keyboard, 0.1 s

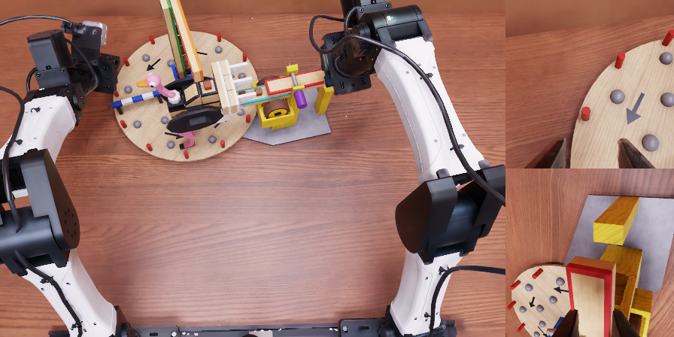R 152 699 429, -18 94 30, 22 34 -92, 18. L -291 780 505, 18 62 76, 98 -4 -20, 30. Camera 895, 1 95 33, 100 -1 0

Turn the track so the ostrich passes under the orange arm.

R> x1 L> d1 f3 w5 k1
